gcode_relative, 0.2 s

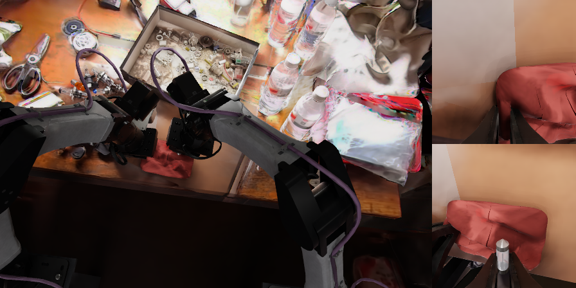R 311 22 55, 0 26 -96, -3 -96 -26, 9. L 309 111 13, 13 -22 -97, -4 -97 22, 9. Camera 2 -2 850, 39 -7 -92, 11 -99 12

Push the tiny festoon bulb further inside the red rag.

T1 G91 G1 X0.4 Y0.2 Z-2.4 A0.0 B0.0 C0.0 S6.5
T2 G91 G1 X0.0 Y0.0 Z0.0 A0.0 B0.0 C0.0 S5.9
